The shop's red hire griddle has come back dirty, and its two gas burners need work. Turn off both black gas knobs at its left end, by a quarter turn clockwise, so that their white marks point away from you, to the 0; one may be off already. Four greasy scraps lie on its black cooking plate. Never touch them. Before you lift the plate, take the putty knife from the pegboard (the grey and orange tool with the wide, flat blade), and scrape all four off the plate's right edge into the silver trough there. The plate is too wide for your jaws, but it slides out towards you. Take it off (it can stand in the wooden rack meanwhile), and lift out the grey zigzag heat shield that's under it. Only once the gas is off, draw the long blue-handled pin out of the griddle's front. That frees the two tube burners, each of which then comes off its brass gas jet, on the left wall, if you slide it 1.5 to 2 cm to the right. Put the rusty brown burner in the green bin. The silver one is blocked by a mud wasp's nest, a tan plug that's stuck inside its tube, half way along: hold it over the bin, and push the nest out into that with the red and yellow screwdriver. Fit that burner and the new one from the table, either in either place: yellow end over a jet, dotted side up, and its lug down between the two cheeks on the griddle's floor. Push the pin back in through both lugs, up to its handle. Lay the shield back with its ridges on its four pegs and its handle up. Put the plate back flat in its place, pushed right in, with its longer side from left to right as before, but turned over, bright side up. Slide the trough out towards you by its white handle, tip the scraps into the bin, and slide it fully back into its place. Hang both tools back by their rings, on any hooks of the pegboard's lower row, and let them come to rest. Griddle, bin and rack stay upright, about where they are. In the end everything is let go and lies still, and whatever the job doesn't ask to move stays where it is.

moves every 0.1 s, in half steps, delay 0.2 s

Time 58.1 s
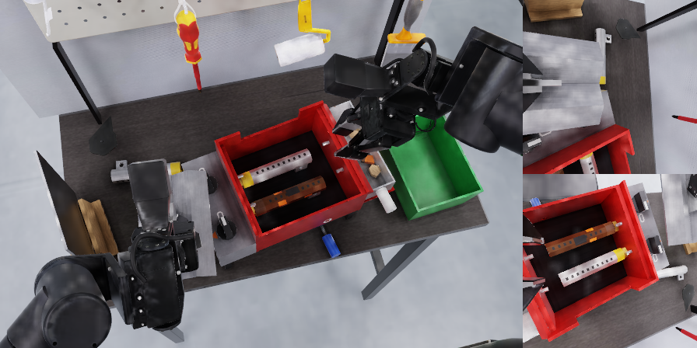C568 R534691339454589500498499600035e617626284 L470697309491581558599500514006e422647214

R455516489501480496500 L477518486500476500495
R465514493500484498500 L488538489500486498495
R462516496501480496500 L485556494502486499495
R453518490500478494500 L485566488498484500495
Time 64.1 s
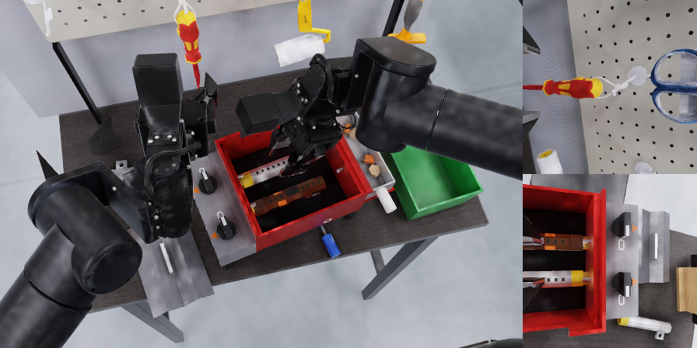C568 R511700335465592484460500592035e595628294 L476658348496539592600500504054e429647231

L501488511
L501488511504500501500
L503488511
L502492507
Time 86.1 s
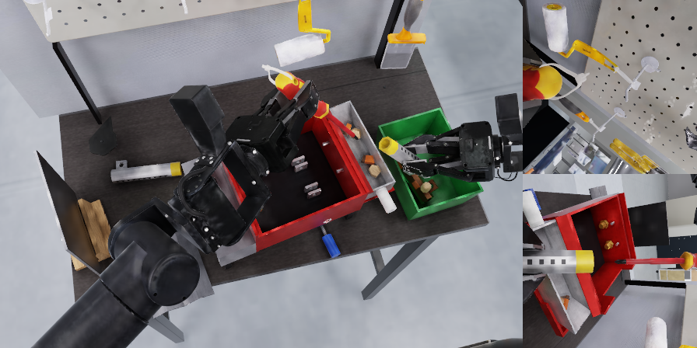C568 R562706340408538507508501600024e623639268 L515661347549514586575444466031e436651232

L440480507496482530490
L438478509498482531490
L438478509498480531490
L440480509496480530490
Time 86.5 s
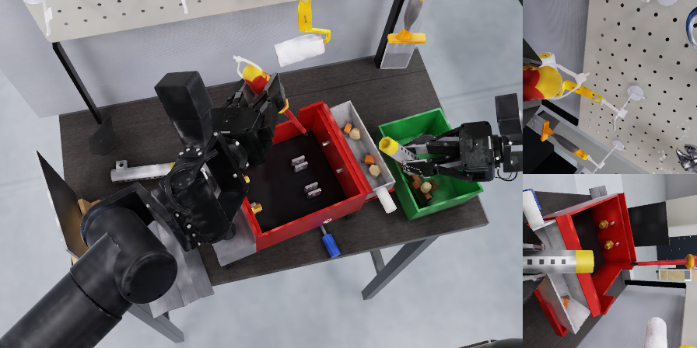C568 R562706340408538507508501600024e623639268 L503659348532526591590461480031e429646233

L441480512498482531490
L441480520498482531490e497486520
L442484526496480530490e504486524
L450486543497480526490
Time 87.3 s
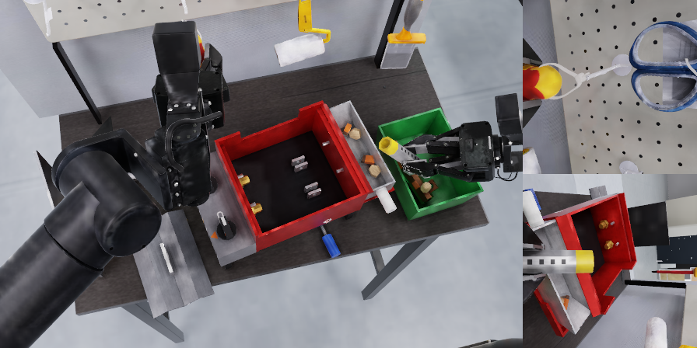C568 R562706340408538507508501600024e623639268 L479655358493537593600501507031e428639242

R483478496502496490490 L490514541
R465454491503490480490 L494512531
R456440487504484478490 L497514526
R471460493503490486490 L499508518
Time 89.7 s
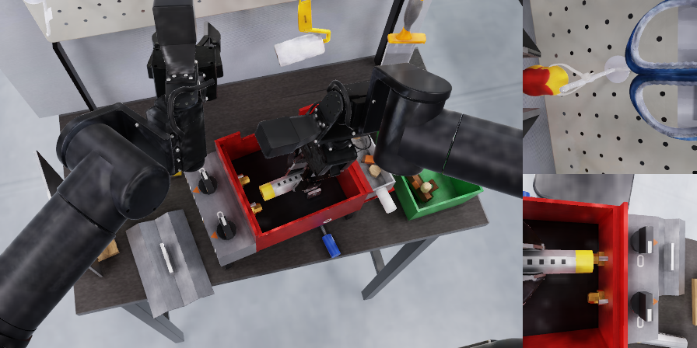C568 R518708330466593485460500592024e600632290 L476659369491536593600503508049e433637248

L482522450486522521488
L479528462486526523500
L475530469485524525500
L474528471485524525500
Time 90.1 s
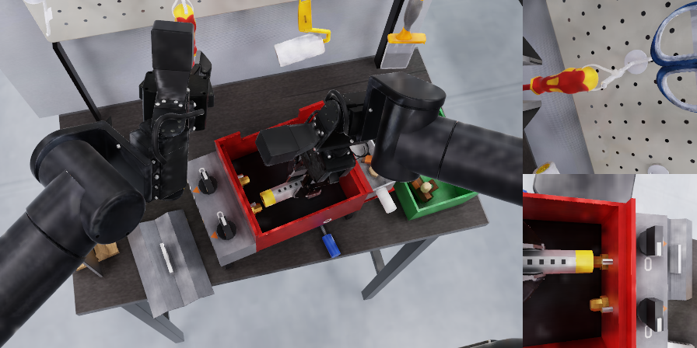C568 R518713329466593484460501592024e599634289 L475662358499543590599514495034e424634242

L476528471486526523500
L474526471486524523500
L475528469485524525500
L479528470485526525500
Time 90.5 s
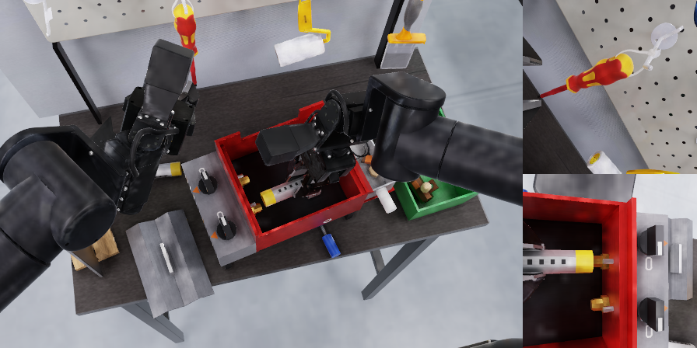C568 R518713330466593485460501592024e599634289 L472668352507552585594526477033e418629241

L476528471485524525500
L476528473486524523500
L477532476484526523500
L477536476483524525500
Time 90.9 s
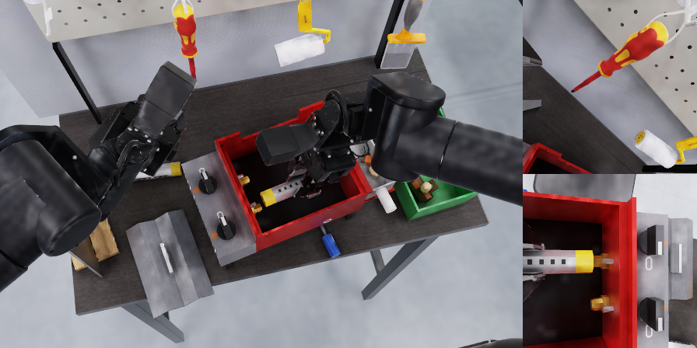C568 R518713330466593485460501592024e599634289 L468675345511563577582538457033e413622240

L478538480485524525500e496484507
L478542482486526523500e498486508
L479550484484524523500
L476552488485524525500
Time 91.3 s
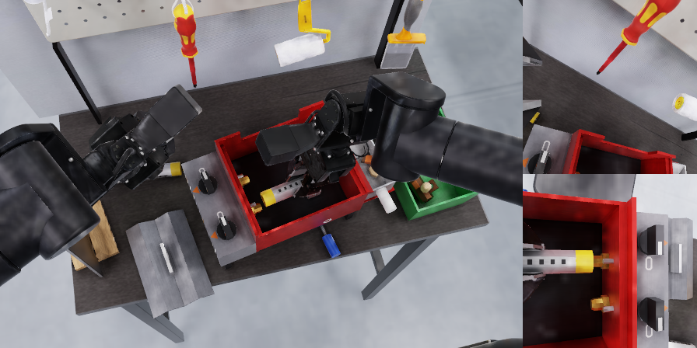C568 R518713330466593485460501592024e599634289 L464683340513573567565544438033e411618241

L481554493486526523500
L483560496484526523500
L481566501483524525500
L484568504485526525500
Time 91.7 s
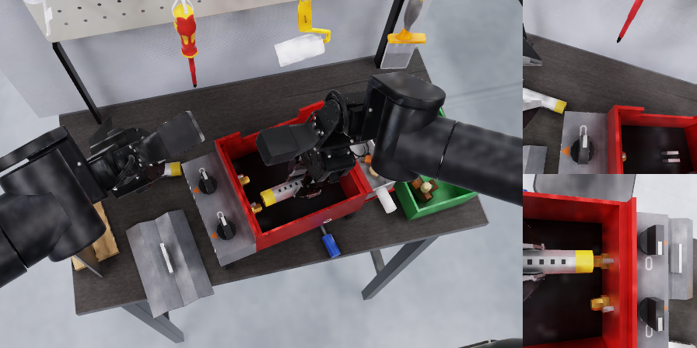C568 R518713330466593485460501592024e599634289 L459695337512583554543545421033e413615245

L486570507486524521500
L485568509487520519500
L489556510490514516500
L497546512496508509500
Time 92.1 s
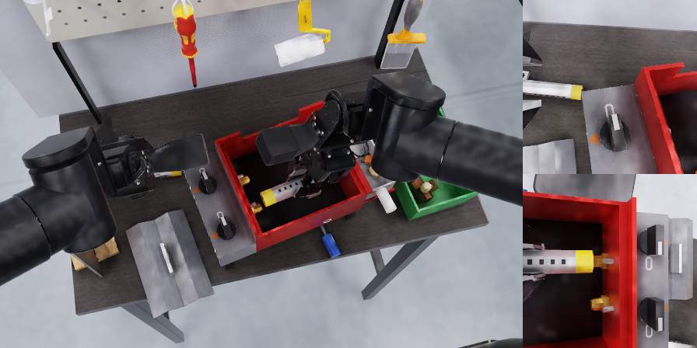C568 R518713330466593485460501592024e599634289 L456709337506590543521541411033e419615251

L501540513
L500538508
L500532506498502501500
L501526504
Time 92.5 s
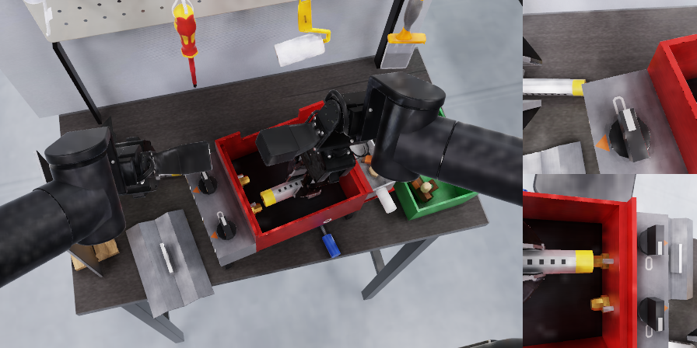C568 R518713330466593485460501592024e599634289 L455718340504591540515539409033e425618255

L503522503
L501520502
L501518502
L501518502500502502500
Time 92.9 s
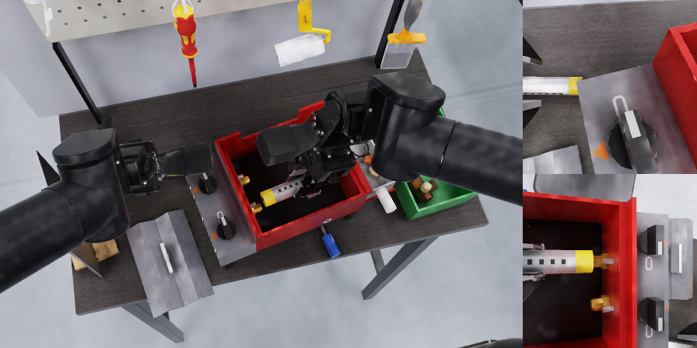C568 R518713330466593485460501592024e599634289 L455722342503592540514539409033e428621257

L501518502
L502512500
L500506498
L502502499
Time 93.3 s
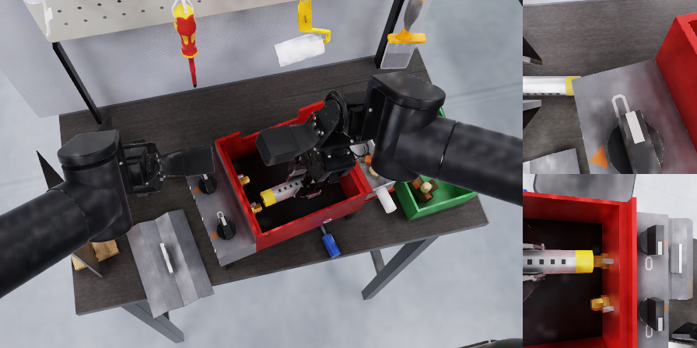C568 R518713330466593485460501592024e599634289 L455725343503592540513539409033e430622257

L502502499
L500502498
L500502498
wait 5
R500506500
R498512500
R499516498
R499516496
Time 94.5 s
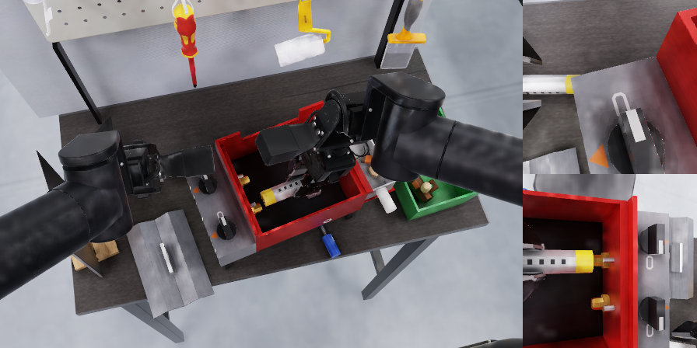C568 R518714330466593485460500592024e598634289 L455725342503592539513539409033e430622257

R500516498
R500516498
R500516498
R500500500
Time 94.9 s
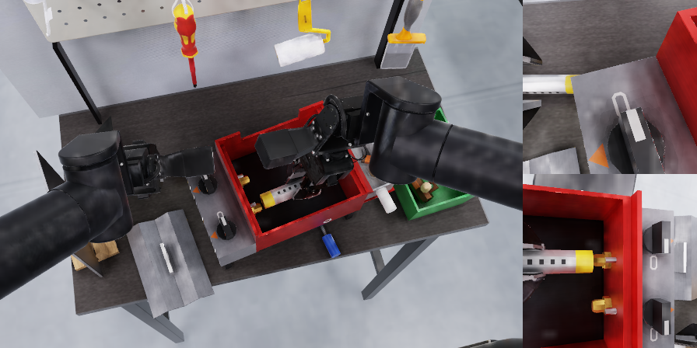C568 R518716330466593485460500592024e597635288 L455725342503592539513539409033e430622257

R500500500
hold
hold
hold
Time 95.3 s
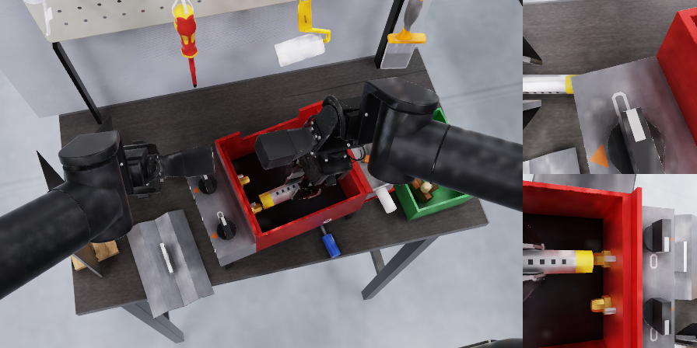C568 R517717330466593485460500592024e597635288 L455725342503592539513539409033e430622257

R505502497
R507502496
R505496495
R503490497
R500492498
R502496499
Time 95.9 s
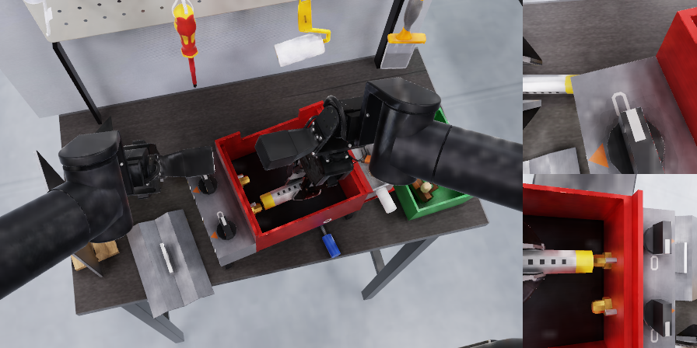C568 R518716330466593485460500592024e597635288 L455725342503592539513539409033e430622257

hold
hold
hold
hold
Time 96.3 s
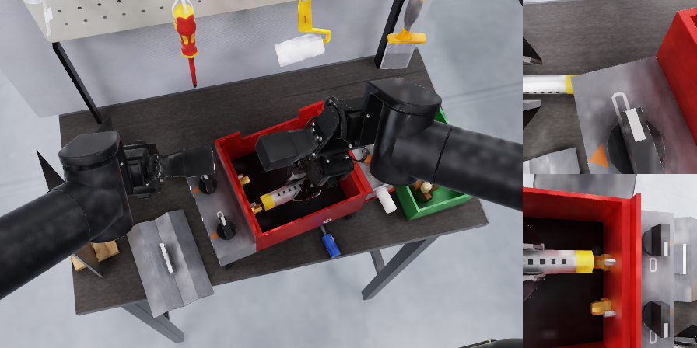C568 R518716329466593485460500592024e598635288 L455725342503592539513539409033e430622257

R500500500496500507490
R500502502495500513490
R505510503496502507490
R504516501
R500514500
R496514499
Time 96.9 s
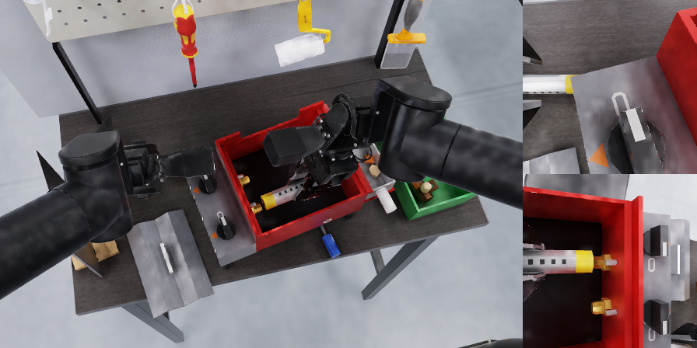C568 R518716329462591482460501592024e599635288 L455725342503592539513539409033e430622257

R498516500
R498516500
R493512494
R487506493
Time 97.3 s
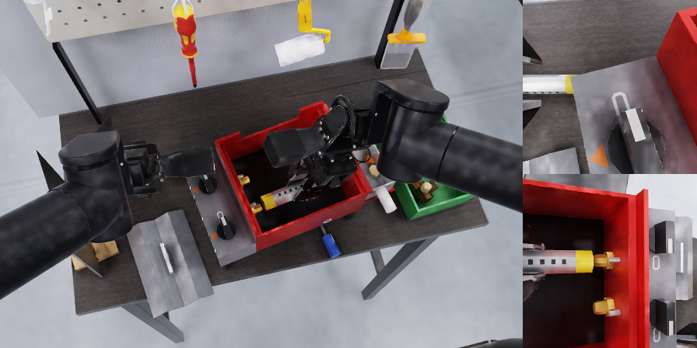C568 R518719330461591482460501592024e598636287 L455725342503592539513539409033e430622257

R485504492
R485502492
R484502492
R484502492
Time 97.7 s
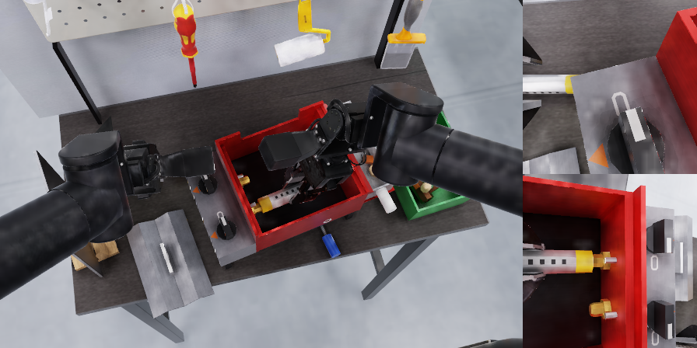C568 R517720329462591482460501592024e596637287 L455725342503592539513539409033e430622257

R487500495
R495500497
R496500499
R496500499
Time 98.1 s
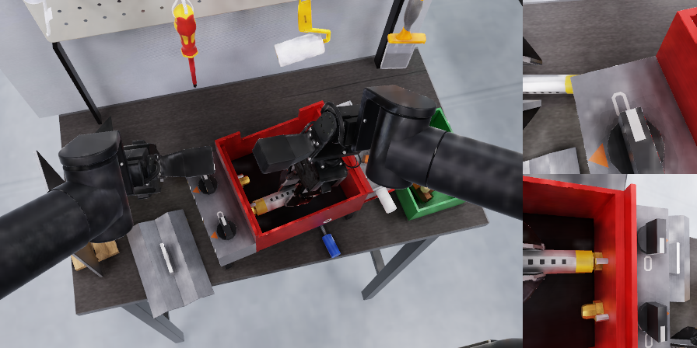C568 R515720328462591482460501592024e595637287 L455725342503592539513539409033e430622257

hold
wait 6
R499502498 L502524509
L504546517
L504554517
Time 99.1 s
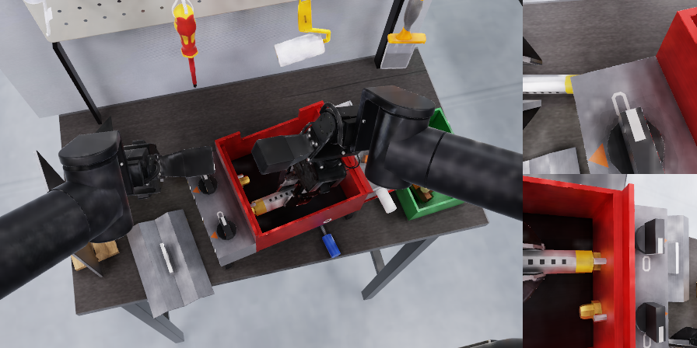C568 R514720328462591482460501592024e595637287 L455726343503592540513539409033e432623258

L504552516
R502502500500500500514 L503538511
R502502500500500500514 L504526507
R500502500500500500512 L502518509
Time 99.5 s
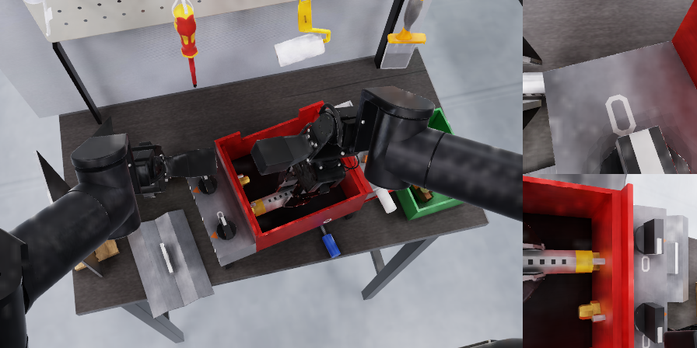C568 R514720328461591482460501592024e595637287 L455735346503592540512539409033e442629259

L500518508
R502472500 L501512504
R502442500 L502506500
R501422504
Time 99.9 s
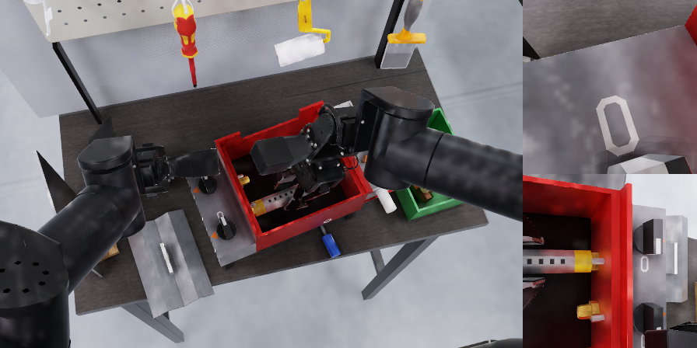C568 R514720327461591482460501592036e595637287 L456739348503592539512539409033e450633260

R507420512501504504500 L498500500500500500467
R514422516500506506500 L498500500500500500467
R520428518500508506500 L500498500500500500475
R530436526501514513500 L500498500500500500475
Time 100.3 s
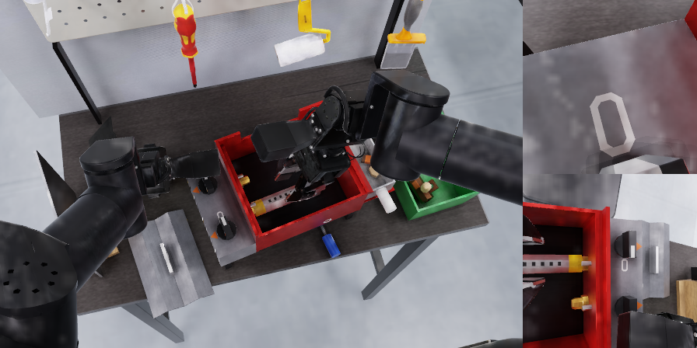C568 R514707327460590482461501592036e601633288 L456739348503592539512539409026e451634260

R543444534500520516500 L500498502500498500475
R545462532500518515500
R539460526499520518500
R539454526500526523500
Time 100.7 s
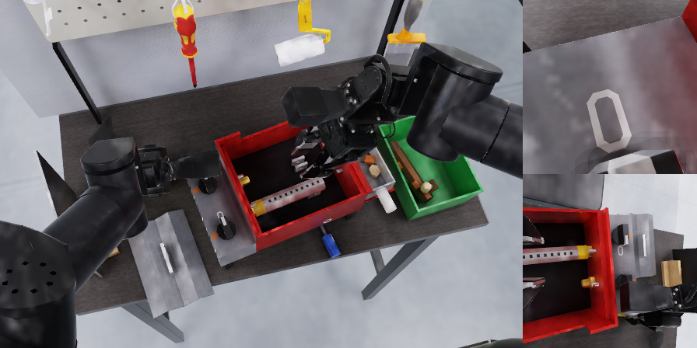C568 R520694333450586487471498596036e610629286 L456739348503592539512539409026e450633260

R536454522500528523500 L496470499
R525458508498528524500 L497440495
R515462500498528524500 L494418500503498495490e406462482
R512464495498526522500 L493414502504496493490e419468477
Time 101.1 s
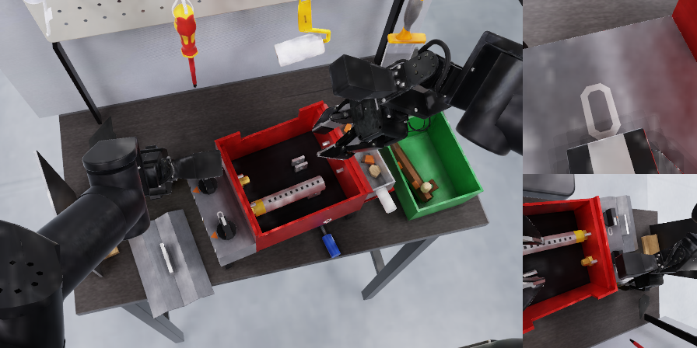C568 R526685337435576497489494599036e620628281 L457737346502592538513538408026e446632260

R506480493498516514500 L498446501502494492490
R502480492498516514500e519512468 L501452496506488485490
R497470489499524520500e524514461 L503442495508478475490
R491474487498526522500 L500434492509474471490
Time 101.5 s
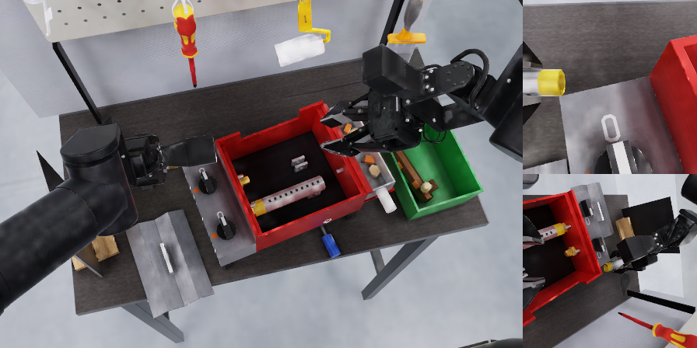C568 R527679336426567506504494600036e626628275 L456725346505592539516538409026e433626257

R486482488499524520500 L502436490509474471490
R477498494498514514500 L505438487507476471490
R471512499499504506500 L505438489507476471490
R469520507 L503438488509474471490
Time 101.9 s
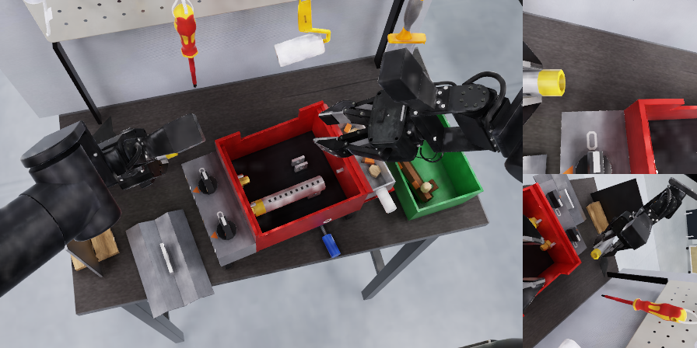C568 R524674335419555521522497597036e629632268 L458712344516587547541537417026e422624250

R471520509 L503440486509474471490
R484512506 L503440486507474471490
R495504503 L503440488507474471490
L505442489509476471490
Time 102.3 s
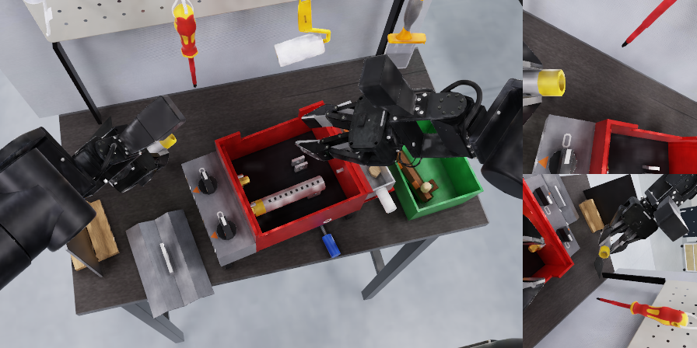C568 R518677335418553521523498597036e625636269 L460699342524580555562531428026e415624241

L505446487509476471490
L509454488507474471490e491524456
L513458491507474471490e496528460
L520468493507476471490
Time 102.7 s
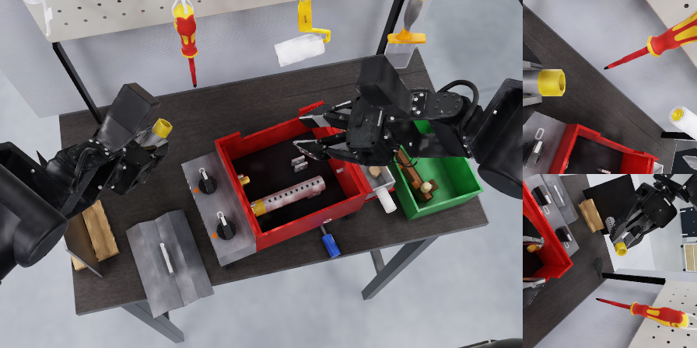C568 R518677336418553521523498597036e624636269 L462688340529571565580520443026e410625233

L520472495507476471490
L524478496507474471490
L526482496507474471490
L534490496507476471490
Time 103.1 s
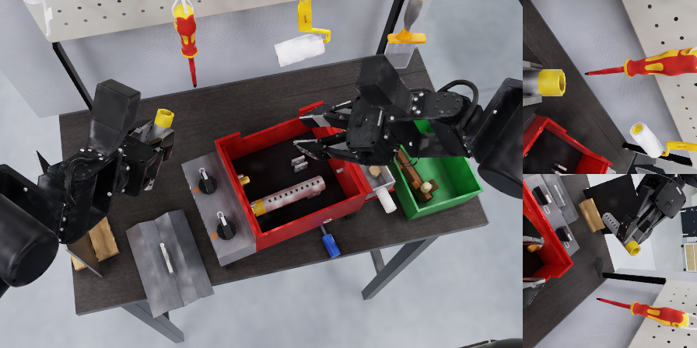C568 R518677336418553521523498597036e624636269 L466681339530560574591504459026e411631227

L538494497507476471490
L542500498508476469490
L541502500508476469490
L543506501506476469490
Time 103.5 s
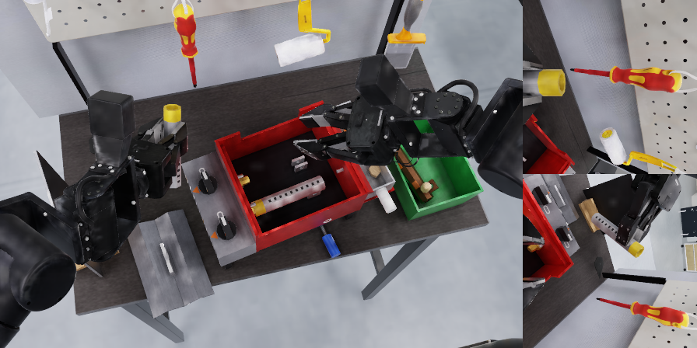C568 R518677336418553521523497597036e624636269 L472678340527550583596487476026e414638222

L543506501506476469490
L543506501506476469490
L541506500505474470490
L541504502507474471490
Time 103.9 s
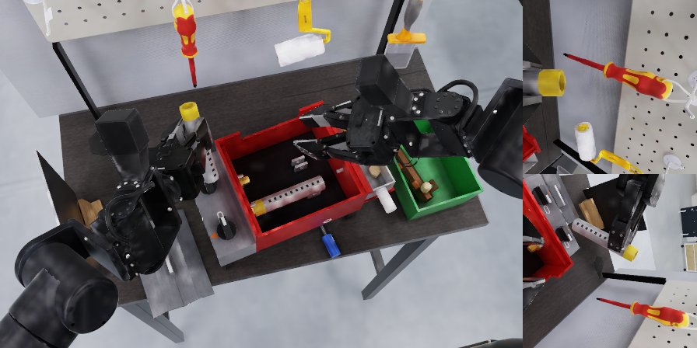C568 R518677336418553521523497597036e624636269 L478677340522541589595470490026e422646219

L543502503508476469490
L543504501506476469490
L543504503505476470490e586542485
L529504501504486483490e558526490
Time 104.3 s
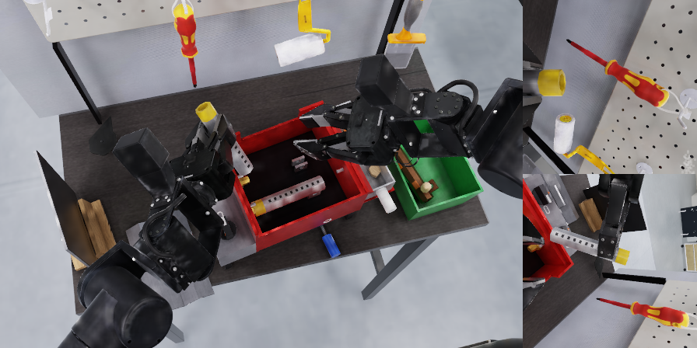C568 R518677336418553521523497597036e624636269 L486678341513532594587451504026e434655216

L523504500503486482490
L520500503504484483490
L529502501505486481490
L519502499503492488490
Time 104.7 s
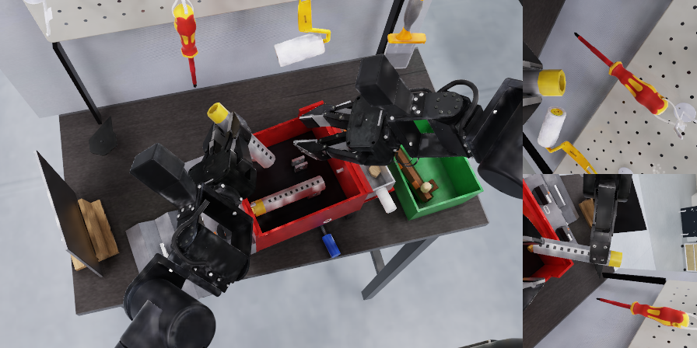C568 R518677336418553521523497597036e624636269 L492678342504526596576436514026e447661214

L515502500502492492490e512500509
L512498501502490490490e511500513
L520496503503492488490
L519494505505492489490
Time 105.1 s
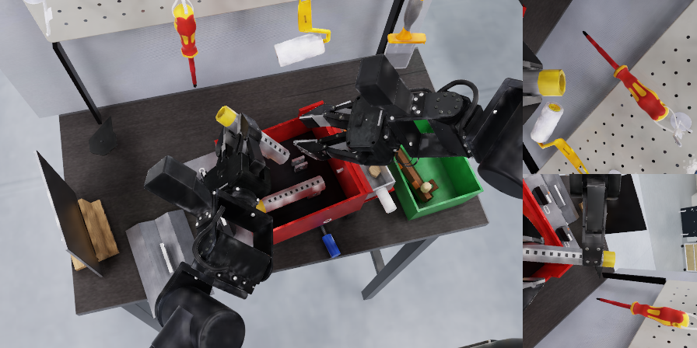C568 R518677336418553521523497597036e624636269 L495679342498524597569430519026e454663214

L518498503503492488490
L515502500502494492490e507498514
L506500500e494496515
L501496502
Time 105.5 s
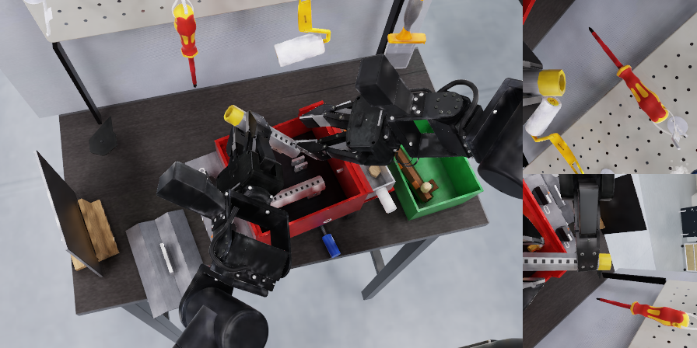C568 R518677336418553521523497597036e624636269 L498679342494523597562424521026e459664216

L497494503
L500496502
L500496502
L500494502
L498494501
L500496502
L500496502
L500496502
L500494502
L500494502
L500496502
L500496502
L500496502
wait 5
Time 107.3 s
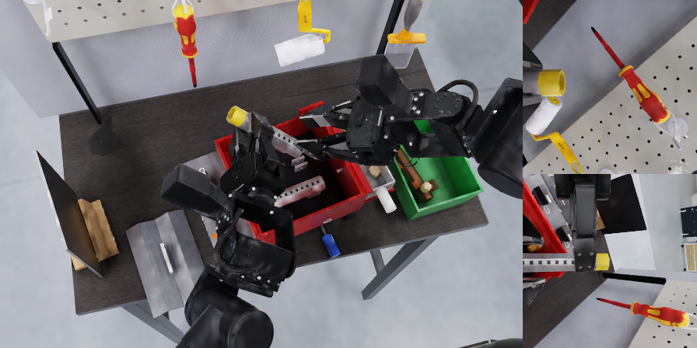C568 R518677336418553521523497597036e624637269 L499679342494522597561424521026e458663217

R476518506502500500500
R451534514
R457526508501500502500
R469514507 Le482494514
R475514508 Le479492517
R467518506
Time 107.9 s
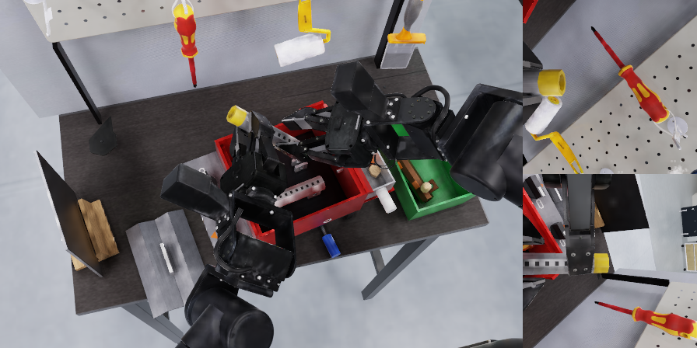C568 R512682338418553522524496597036e618640271 L499678342494522597561423521026e458663218

R467516508
R480508505
R491500502 L498504500
R500498502502500500464
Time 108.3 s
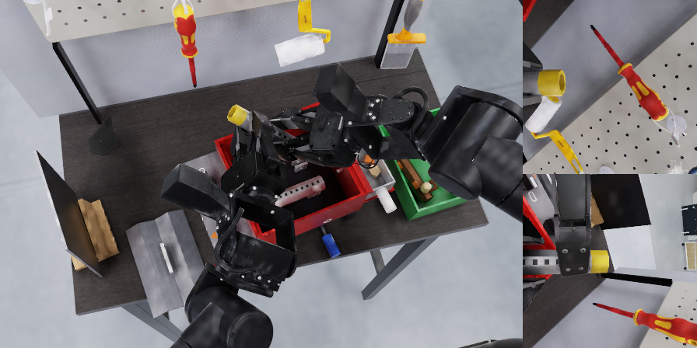C568 R506686339418553522524496597036e613643272 L499678342494522597561424521026e456662220

R500500500502500500464
R498500500500500500475
R498500500500500500477
R500500500500500500477
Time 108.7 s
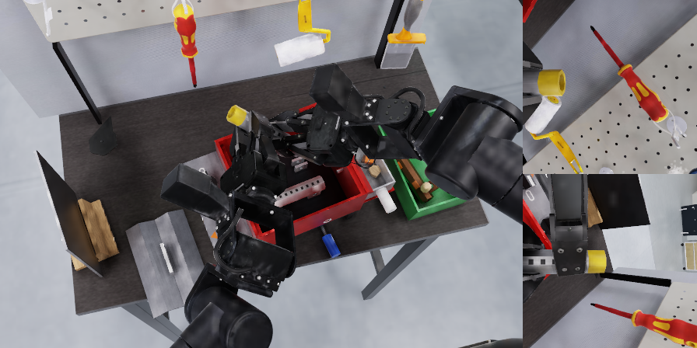C568 R506686339418553522524496597024e613643272 L499678342494522597561424521026e456662220

R500500500500500500477
hold
hold
L500500500500500500515
L500500500500500500515
L500500500500500500513
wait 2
